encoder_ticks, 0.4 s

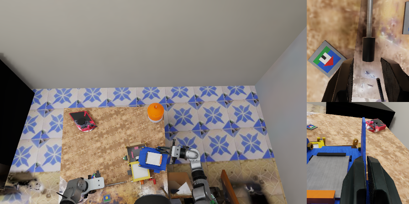R joints -38 -22 13 45 19 -30 71, 316 -32 128, 22 97 -11, 96 -20 21, 3. L joints 5 83 -20 -4 -9 5 -53, 161 275 32, 4 -25 -97, -98 -17 0, 27. Camera 73 13 1146, 44 -3 -90, -3 -100 2
1618,1798,2193,2560,2264,1712,2852,3,2103,2996,1824,2005,1941,2109,1443,27

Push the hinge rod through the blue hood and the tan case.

1618,1798,2193,2560,2264,1712,2852,0,2075,2960,1797,2027,1969,2107,1437,27
